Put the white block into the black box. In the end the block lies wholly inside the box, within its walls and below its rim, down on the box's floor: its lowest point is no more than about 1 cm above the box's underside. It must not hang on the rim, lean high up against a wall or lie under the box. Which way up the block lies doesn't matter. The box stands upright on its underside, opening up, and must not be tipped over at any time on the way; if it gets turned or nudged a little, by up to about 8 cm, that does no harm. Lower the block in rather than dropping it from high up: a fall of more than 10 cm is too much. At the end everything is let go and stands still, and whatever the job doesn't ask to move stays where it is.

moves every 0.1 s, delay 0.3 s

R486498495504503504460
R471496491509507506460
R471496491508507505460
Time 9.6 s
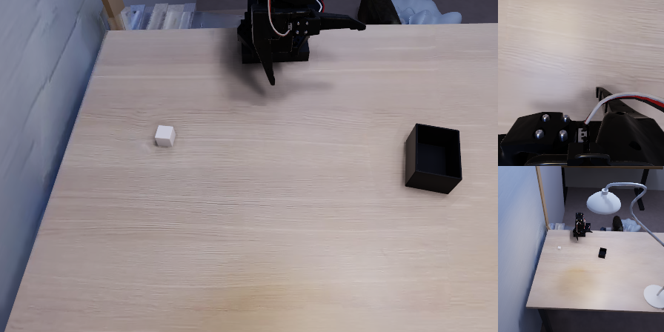C558 R511592337501593465400499494114

R472496491508507502460
R468496489509507501463
R466496488508507499476
R466497488508507498490
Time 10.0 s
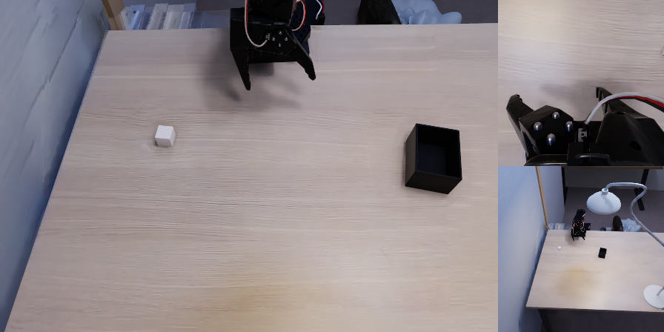C558 R501592333492597477400492500060

R466498488507507497500
R468499489506506497500
R480499493504504497500
R485501496504504497500
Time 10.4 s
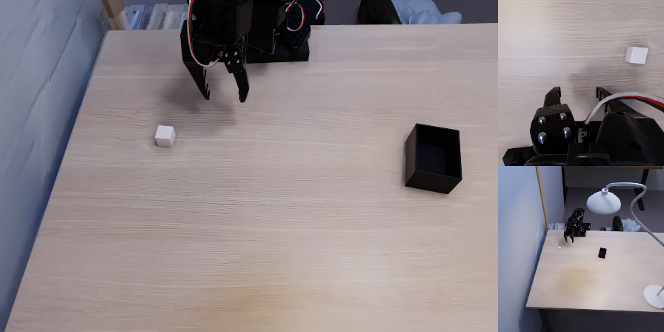C558 R487591328492599489401493507035

R484502496504504497500
R484502496503504497500
R488502497503503498500
R491502498503503498500
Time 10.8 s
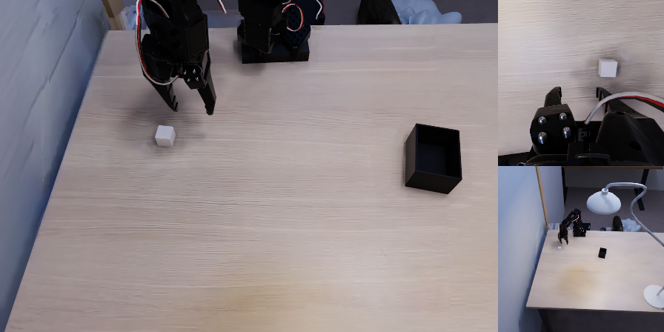C558 R479591324495600494401495511035

R492501498502502498500
R492500499502502498500
R492501500502503498500
R493501499502503498500
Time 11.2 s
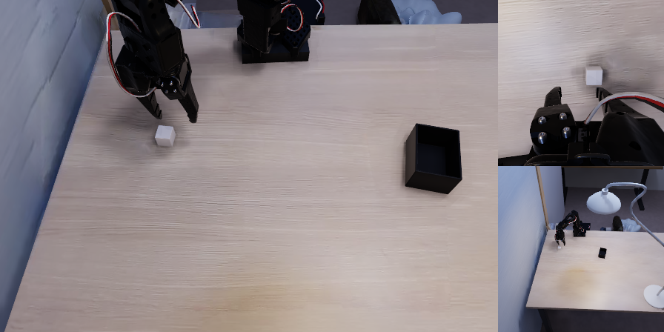C558 R475592322497600497401497513035

R494501499502502498500
R496500501
R498500502
hold
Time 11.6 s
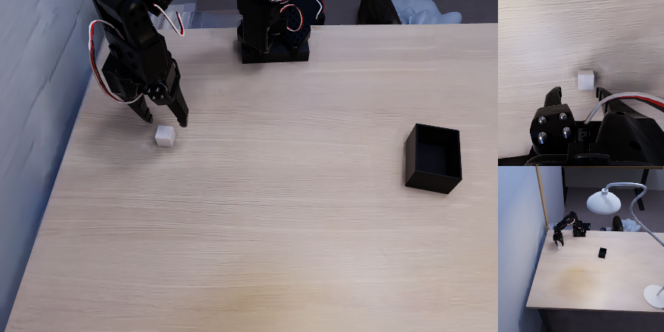C558 R473592321498600499401498514035

hold
hold
hold
hold
hold
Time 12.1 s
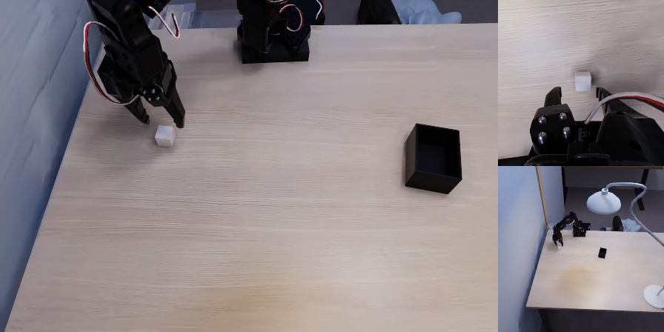C558 R472592321499600499401499515035

hold
R501506500
R501512501
R500513501
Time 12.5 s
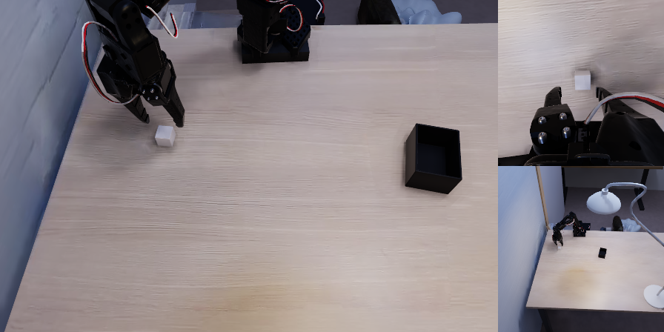C558 R472592322499600499401499515035

R500511501
R500509500
R500508500
R500508500
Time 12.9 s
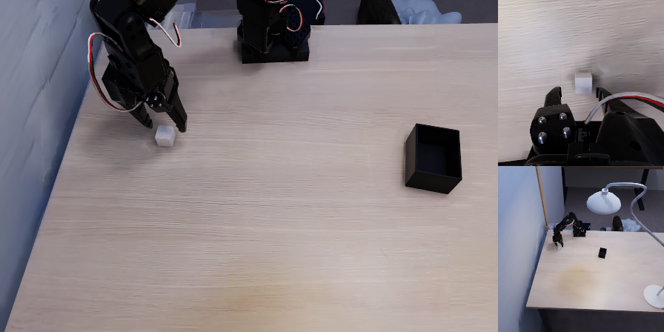C558 R472596322499600500401499515035

R500508500
R500507501
R500504500
hold
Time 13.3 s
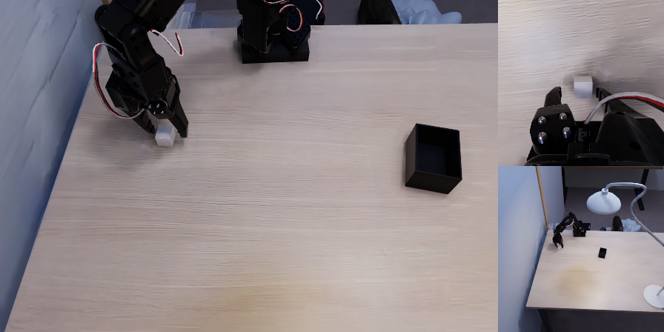C558 R472599322499600500401499515035

hold
hold
R500501500500500500465
R500500500500500500465
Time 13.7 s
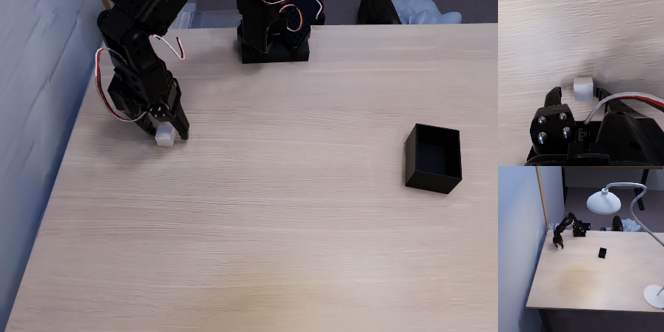C558 R472600322499600500401499515035

R500500500500500500477
R500500500500500500483
R500500500500500500483
R500500500500500500483
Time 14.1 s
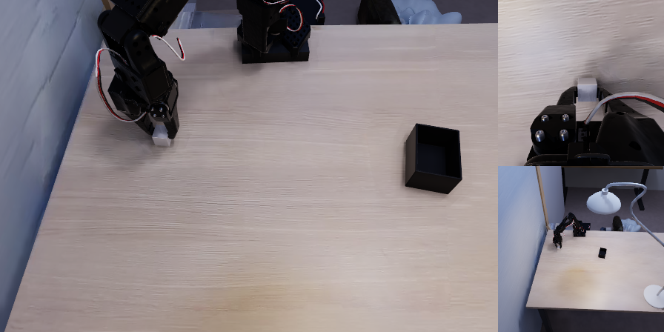C558 R472600322499600500401499515018

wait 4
R507488498499493501490
R514476497499486501490
R524474496499482501490
R530480495499482501490
R522489497500488500490
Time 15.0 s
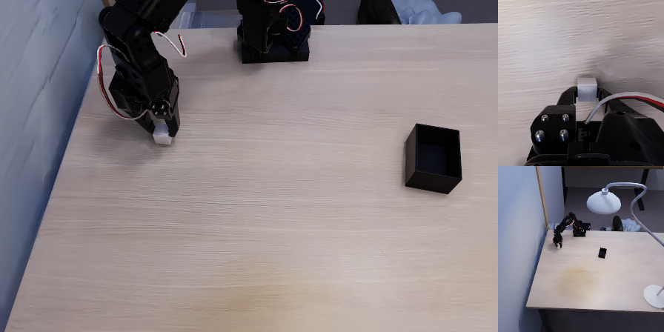C558 R474596322498600499400498507018

R522491497499488500490
R531489496499484501490
R524491497499488500490
R523494498500488500490
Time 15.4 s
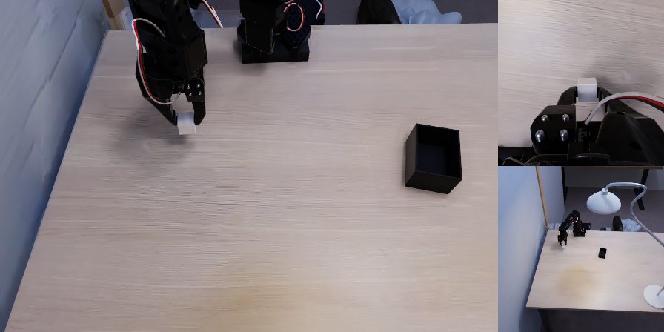C558 R484590320497600497401497488018

R531493496499484500490
R524494497499488500490
R524496498499489500490
R532495496499485500490
